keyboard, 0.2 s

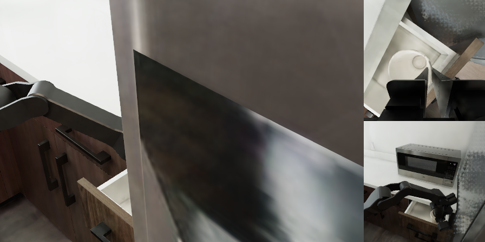R -3 704 596, 23 97 8, -16 12 -98, 4. Camera 673, 0 58 81, 100 0 0

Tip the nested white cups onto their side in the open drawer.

> a3 r4 w2 k1 q2 l3 x1
